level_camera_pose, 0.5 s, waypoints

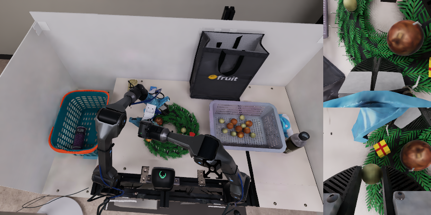R -77 904 445, -8 82 56, 96 23 -19, 26. L 31 941 520, 60 80 -4, -80 58 -15, 0. Camera 974, 1 86 51, 100 -1 0
R481726361492582556596523481026 L508735380560580496420558485000

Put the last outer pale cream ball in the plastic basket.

R489709346492585552597518485019 L505742378556583493417554484000
